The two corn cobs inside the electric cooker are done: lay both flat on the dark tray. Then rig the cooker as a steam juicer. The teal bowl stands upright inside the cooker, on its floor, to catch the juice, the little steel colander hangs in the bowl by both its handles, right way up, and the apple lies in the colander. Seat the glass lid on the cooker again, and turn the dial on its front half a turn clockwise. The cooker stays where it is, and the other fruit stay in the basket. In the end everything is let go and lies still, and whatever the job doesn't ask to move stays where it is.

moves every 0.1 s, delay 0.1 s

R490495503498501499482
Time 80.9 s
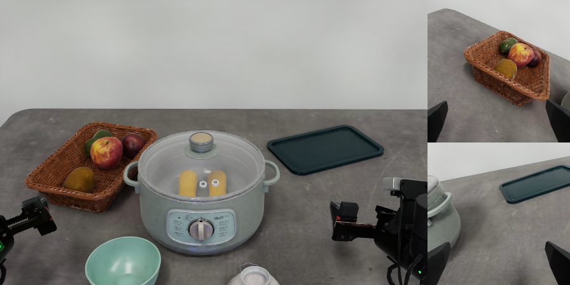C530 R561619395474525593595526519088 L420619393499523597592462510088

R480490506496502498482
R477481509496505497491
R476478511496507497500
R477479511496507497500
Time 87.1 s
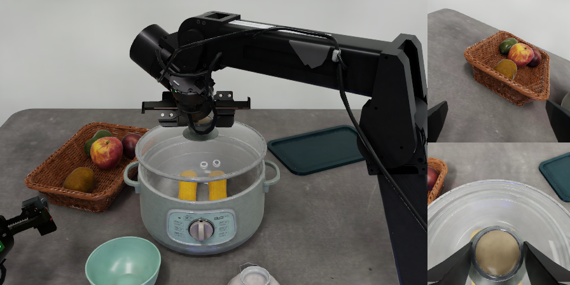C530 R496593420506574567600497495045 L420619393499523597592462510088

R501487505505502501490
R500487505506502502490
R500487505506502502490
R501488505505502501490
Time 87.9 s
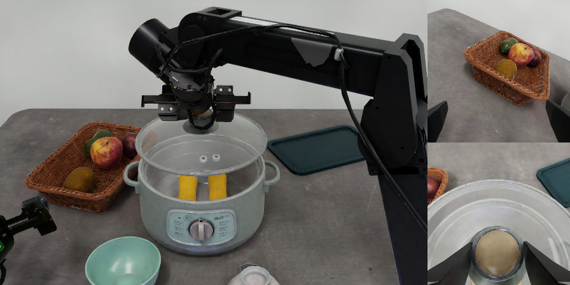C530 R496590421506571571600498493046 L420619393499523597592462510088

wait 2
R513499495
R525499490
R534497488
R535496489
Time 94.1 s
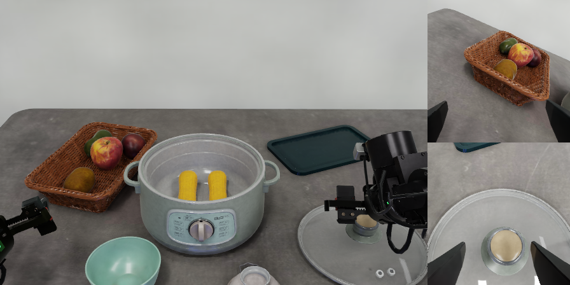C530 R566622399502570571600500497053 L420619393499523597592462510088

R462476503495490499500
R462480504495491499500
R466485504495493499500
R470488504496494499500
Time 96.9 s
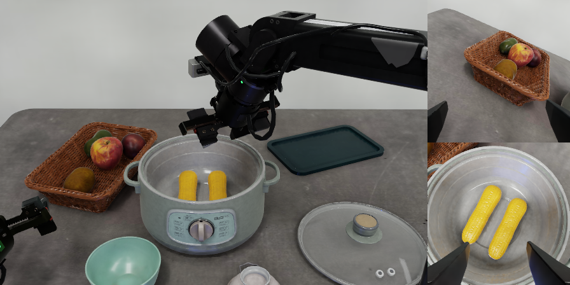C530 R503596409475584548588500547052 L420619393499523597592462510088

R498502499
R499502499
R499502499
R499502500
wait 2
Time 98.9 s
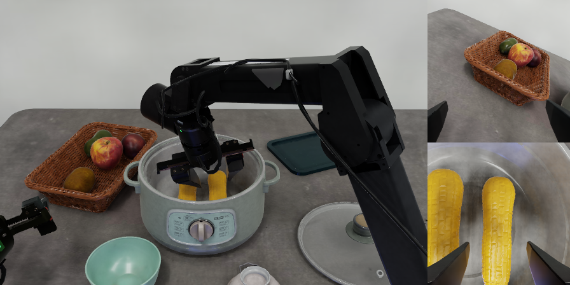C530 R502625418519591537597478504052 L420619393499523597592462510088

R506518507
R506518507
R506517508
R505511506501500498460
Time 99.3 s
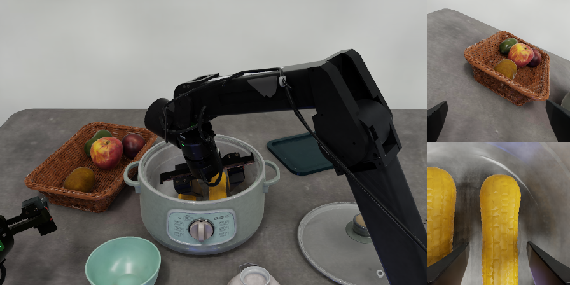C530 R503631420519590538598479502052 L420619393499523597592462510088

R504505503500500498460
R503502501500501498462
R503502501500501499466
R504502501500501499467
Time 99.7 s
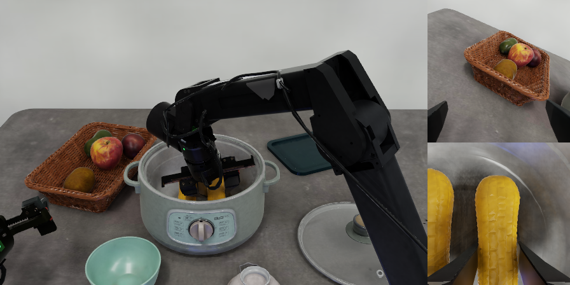C530 R503632420519590538598478502033 L420619393499523597592462510088

R504502501500501499467
R502492497
R500482494
R498464492
R496452492
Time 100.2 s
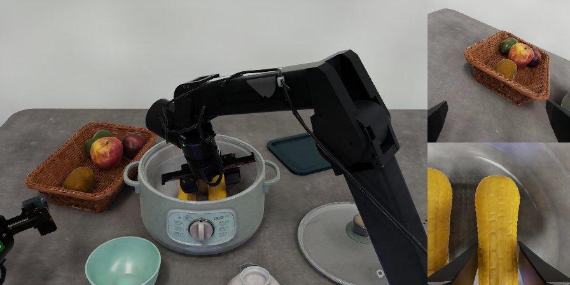C530 R502627419520591537597477502033 L420619393499523597592462510088

R499448494
R503451495
R505463496
R504474496500500497490
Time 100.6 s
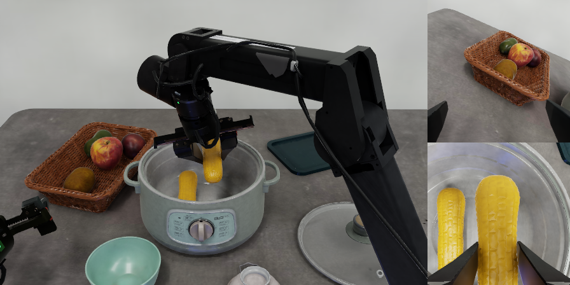C530 R501607418518590539598480501033 L420619393499523597592462510088

R503488497
R502496498
hold
hold
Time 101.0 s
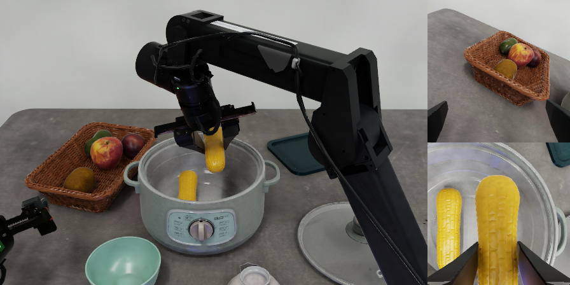C530 R502605417520590538597477502033 L420619393499523597592462510088

hold
hold
hold
hold
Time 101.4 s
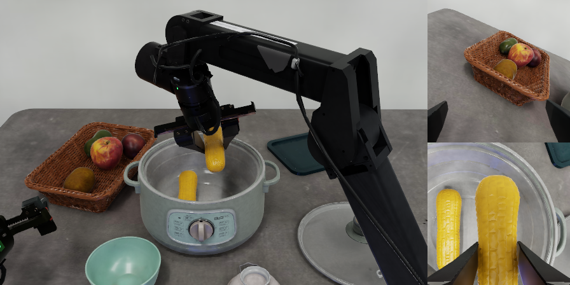C530 R502605418520590539597477502033 L420619393499523597592462510088

hold
R510498509499502501490
R520496518499504503490
R528497525499505504490
R527497525500504504490
R525498525500503505490
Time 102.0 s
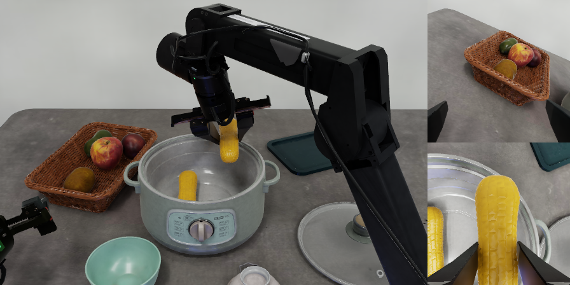C530 R511604426521590537598480494033 L420619393499523597592462510088

R515499516499501504490
R516501517500501504490
R519503520500502505490
R525503526501504505490
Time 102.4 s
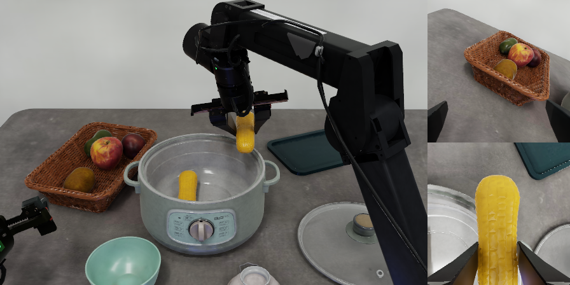C530 R519604434519591536598483490033 L420619393499523597592462510088

R518502519501502504490
R515505518501501504490
R517507521501502505490
R525507527502504505490
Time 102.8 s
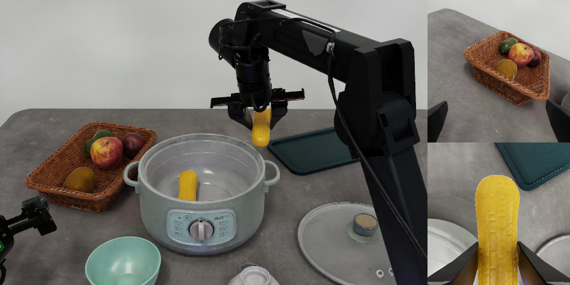C530 R528606442517592536598487484033 L420619393499523597592462510088

R517506519501502504490
R514509518501502504490
R516511522501502505490
R523513527502504505490
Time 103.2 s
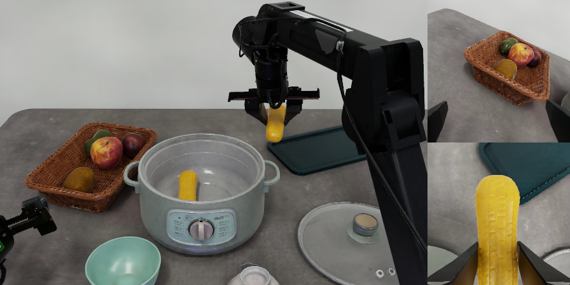C530 R536609450516592537597492479033 L420619393499523597592462510088

R516509520501502504490
R513509520502501504490
R515512523502502505490
R522515528503504505490
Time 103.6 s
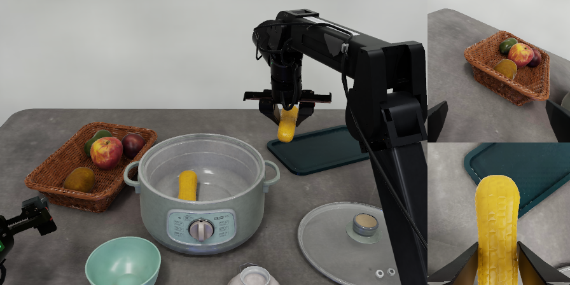C530 R543614458515592537596495473033 L420619393499523597592462510088

R515510520502503504490
R512510520503502504490
R513513524503502505490
R520518528503504505490
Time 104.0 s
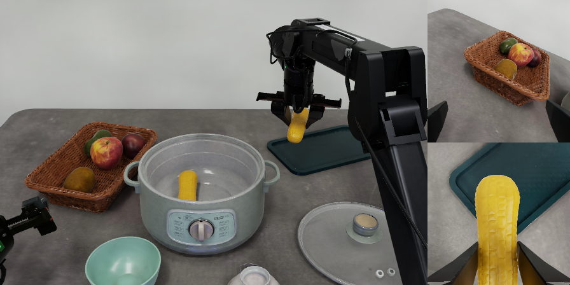C530 R550619466513592538595499468033 L420619393499523597592462510088

R515513520502503504490
R511513520502502504490
R510517524503502505490
R515524526502504505490
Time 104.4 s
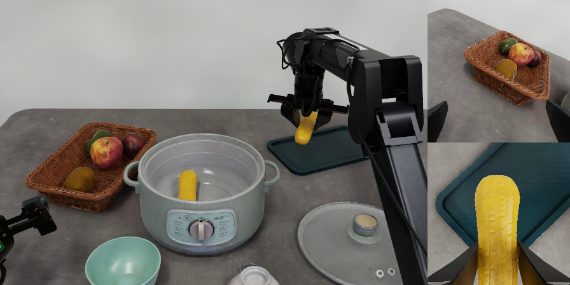C530 R556626474512591539593503463033 L420619393499523597592462510088

R512517518502503503490
R506518517502503504490
R503522521503504505490
R503524517502504504490
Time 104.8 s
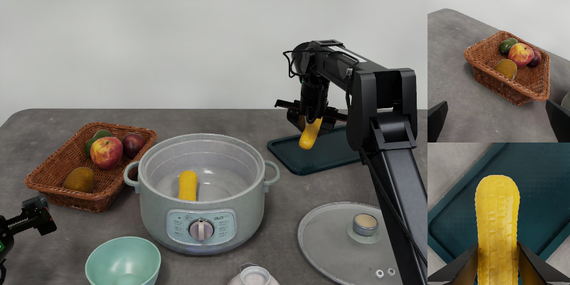C530 R560634481512591539590507457033 L420619393499523597592462510088

R503519510501502503490
R500512509502501502490
R498512507502500502490
R499515504
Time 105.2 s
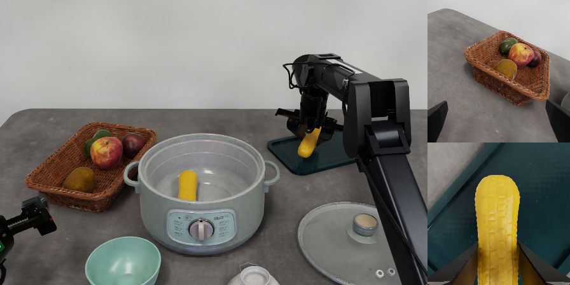C530 R561641483512591539589508455033 L420619393499523597592462510088

R499510503
R499503504
R499500504502499502517
R499500503501499502517
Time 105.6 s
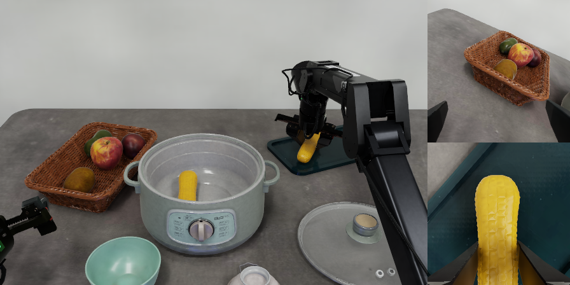C530 R561643483512591539589508455035 L420619393499523597592462510088

R499500503501499502514
R499499502
hold
hold
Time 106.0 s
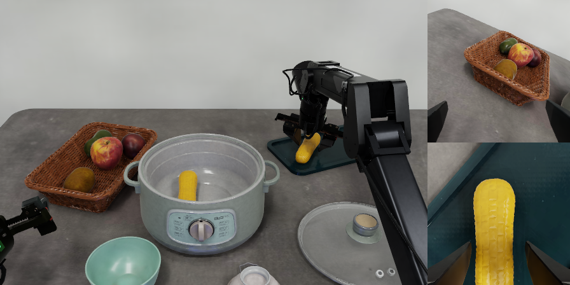C530 R561644483511591539589509455049 L420619393499523597592462510088

hold
R499489499
R499479497
R499474496
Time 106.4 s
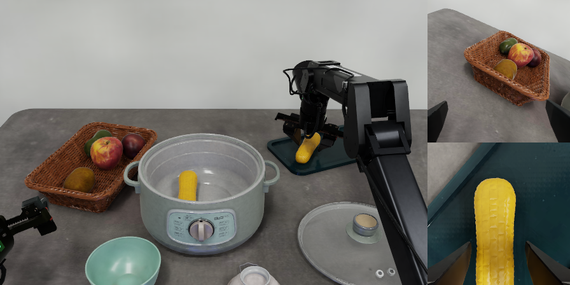C530 R561641483510591540589510455049 L420619393499523597592462510088

R498475495
R499487495
R499497496
R498500498
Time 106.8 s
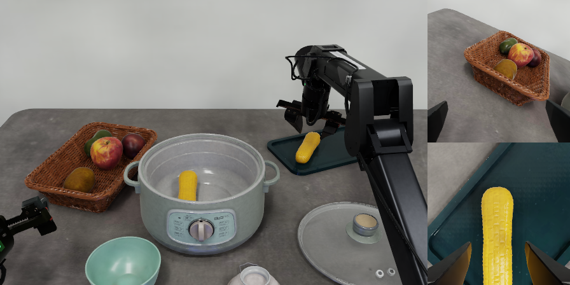C530 R561634483510591540589510455049 L420619393499523597592462510088

R498500499
R498500499
R498502499
R499502499
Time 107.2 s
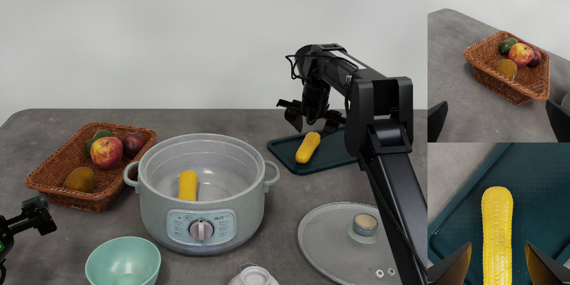C530 R561634482510591540589510455049 L420619393499523597592462510088

hold
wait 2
R495492493500497499500
R490483486501494499500
R480469477504489499500
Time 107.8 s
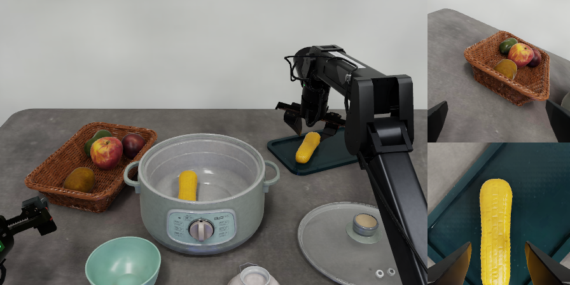C530 R559633478510592538590508458049 L420619393499523597592462510088

R473462471506485499500
R472468472505485499500
R474476476504487499500
R477482477503489499500
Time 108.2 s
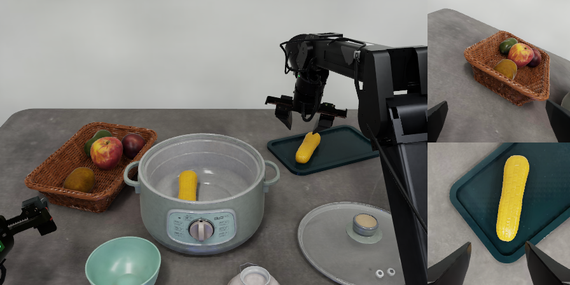C530 R550622467504590543596508475049 L420619393499523597592462510088

R486487486503493500500
R485486486504493500500
R482485480503491500500
R476481475503489500500
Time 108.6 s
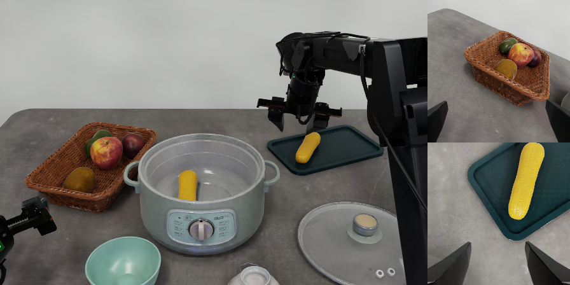C530 R544619458500590544599507485049 L420619393499523597592462510088

R484485486503493500500
R485487486503493500500
R482487479503491500500
R476482474503489500500
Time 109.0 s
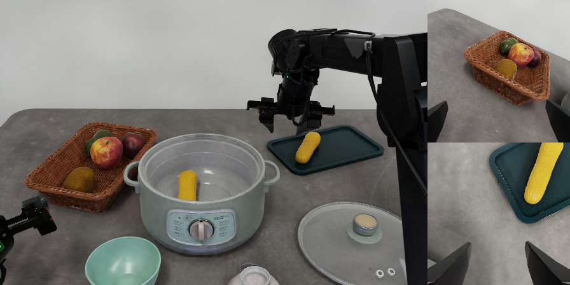C530 R537615450496589546600506496049 L420619393499523597592462510088

R484486486503493500500
R485489485503493500500
R482488478502492499500
R476483474503490499500
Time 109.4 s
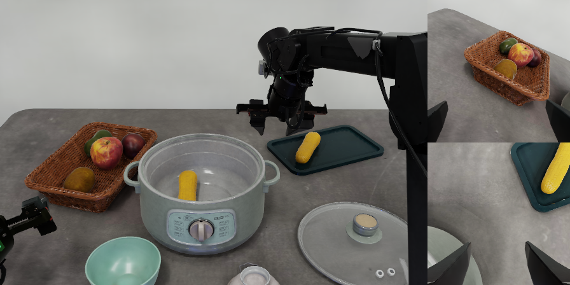C530 R530611442492588547600506507049 L420619393499523597592462510088

R486487484503493500500
R488490483502494499500
R483488478502492499500
R476484472503489499500
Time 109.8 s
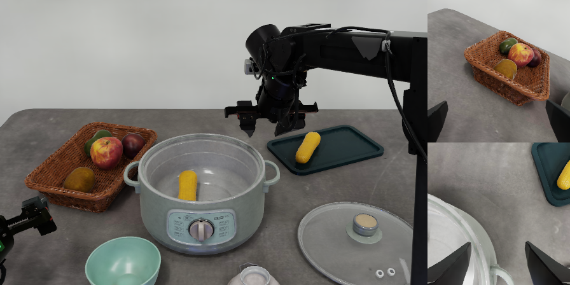C530 R523607434487587548598505518049 L420619393499523597592462510088

R486488483502493500500
R487490483502494499500
R484489478502492499500
R477485472503490499500
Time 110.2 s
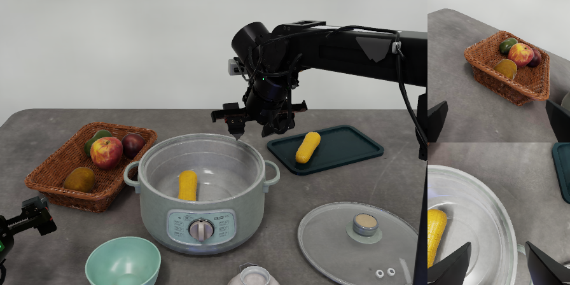C530 R516603426483586548596503528049 L420619393499523597592462510088

R487489483502494500500
R489491484502494499500
R488491482502494499500
R485489481502493500500
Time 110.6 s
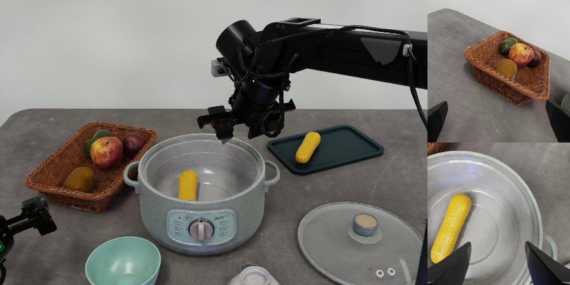C530 R509600418479586547593501538049 L420619393499523597592462510088

R489490485502495500500
R492492488501496500500
R496493494
R497493496502498500500
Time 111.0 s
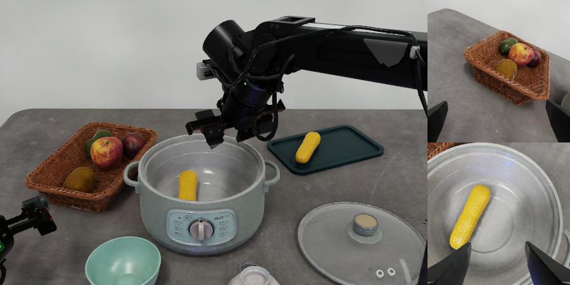C530 R506599413477586546590501543049 L420619393499523597592462510088

R496492495502498500500
R495492494502498501500
R496492494502498501500
R496492495
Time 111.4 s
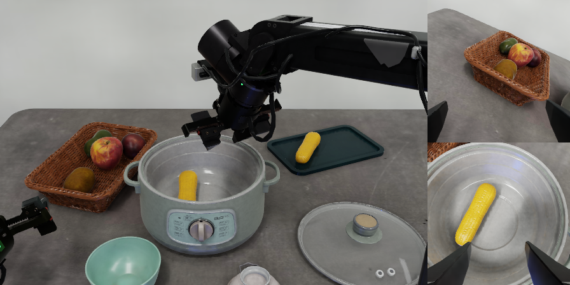C530 R504598411476585547589500546049 L420619393499523597592462510088

R496493495501498501500
R498493496
R499494498
R499494499
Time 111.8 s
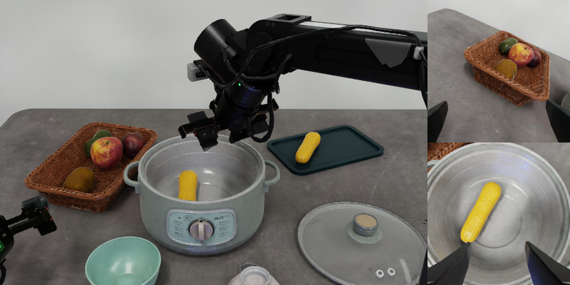C530 R503597409476585546588499547049 L420619393499523597592462510088

R500494500
R500494500
R500494500
R500494500
R500496500
R500498500
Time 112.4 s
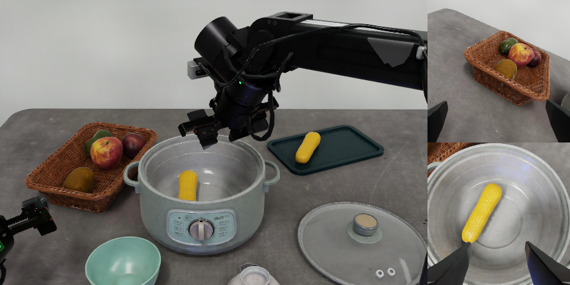C530 R503596409475585547588500547049 L420619393499523597592462510088

hold
hold
R495507503498504502500
R491516506496509504500
R485525509493514506500
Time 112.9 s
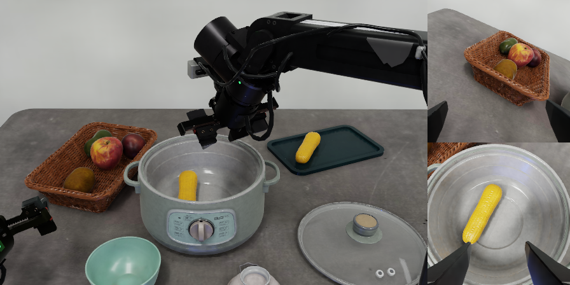C530 R502598410476585546590502543049 L420619393499523597592462510088

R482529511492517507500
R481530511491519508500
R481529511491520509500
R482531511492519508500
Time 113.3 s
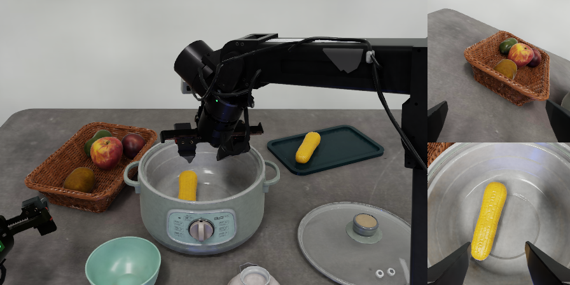C530 R495610414479589541597513521049 L420619393499523597592462510088

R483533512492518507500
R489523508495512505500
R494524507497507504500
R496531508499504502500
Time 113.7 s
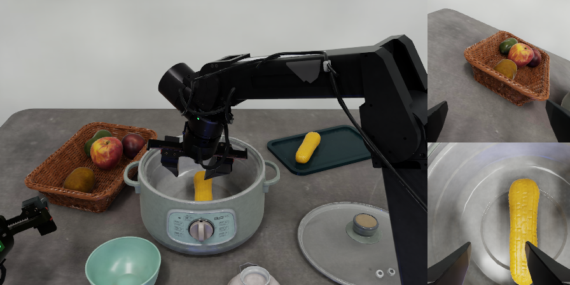C530 R490619417479590538598521505049 L420619393499523597592462510088

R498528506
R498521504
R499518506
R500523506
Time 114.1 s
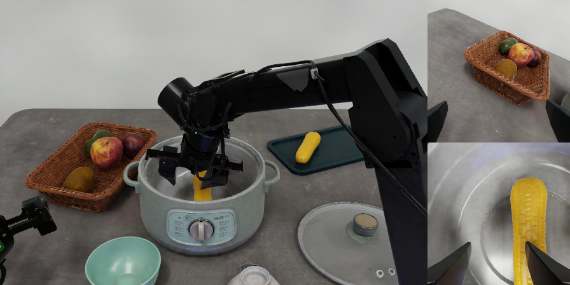C530 R488625419478589540597523504049 L420619393499523597592462510088

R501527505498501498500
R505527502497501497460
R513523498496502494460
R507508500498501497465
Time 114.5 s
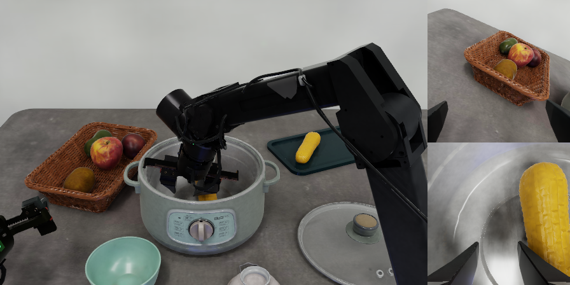C530 R488632420479590538597522503016 L420619393499523597592462510088

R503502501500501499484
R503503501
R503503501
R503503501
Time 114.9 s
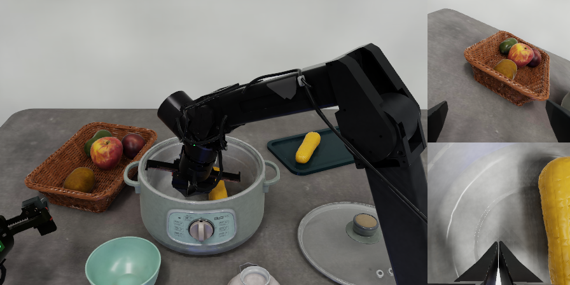C530 R488632420479590538598522503000 L420619393499523597592462510088

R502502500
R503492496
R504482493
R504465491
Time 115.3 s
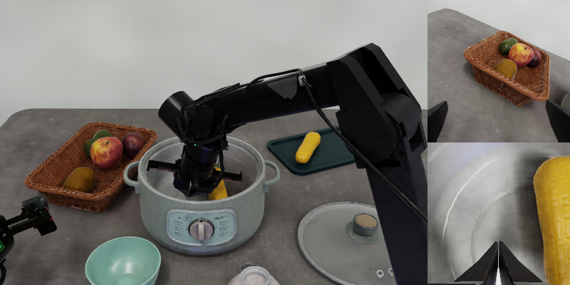C530 R489631419480591537598521502000 L420619393499523597592462510088

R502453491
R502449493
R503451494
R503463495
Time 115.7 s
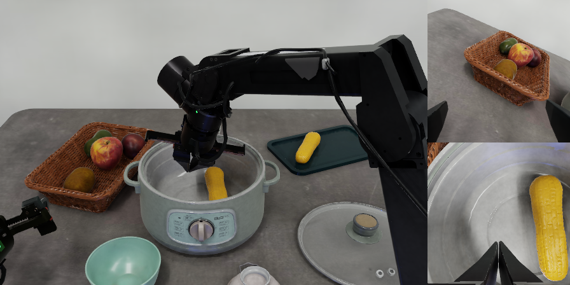C530 R489612418479590539597522502000 L420619393499523597592462510088

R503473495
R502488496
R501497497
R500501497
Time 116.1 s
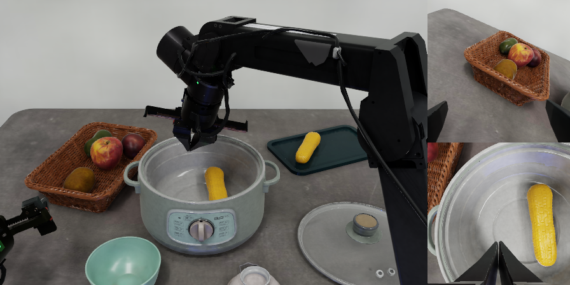C530 R490605417480590538598521502000 L420619393499523597592462510088

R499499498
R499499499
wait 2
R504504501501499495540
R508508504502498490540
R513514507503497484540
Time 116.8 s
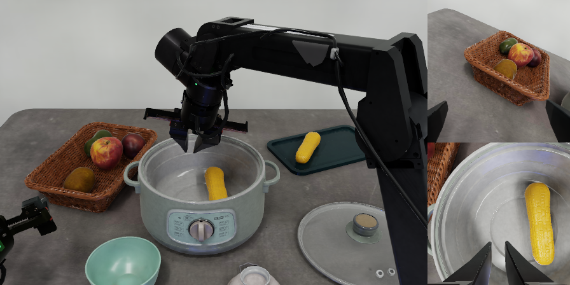C530 R491606418484591539599516503031 L420619393499523597592462510088

R516517508504496481520
R518517508505496480507
R517516508505495480500
R517520508504495480500
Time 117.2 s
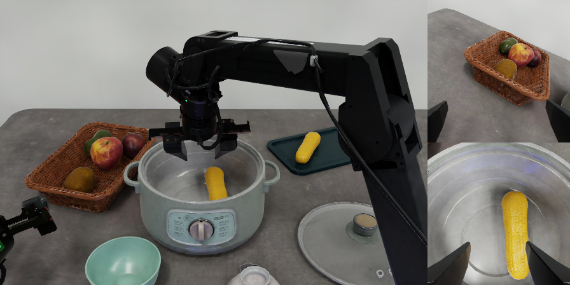C530 R497612421504589545599492507051 L420619393499523597592462510088

R518524508504496479500
R514530506503497486500
R508535504502498494500
R503528503
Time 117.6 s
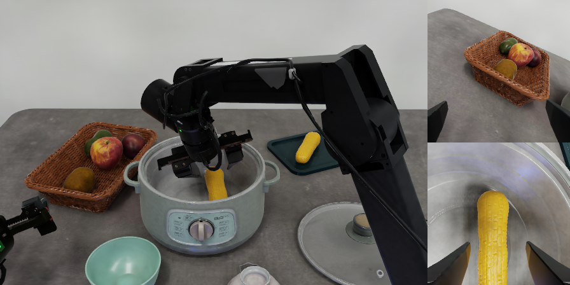C530 R502624422519586548596473511051 L420619393499523597592462510088

R502520503
R502515502
R503515501
R502509501500500500460
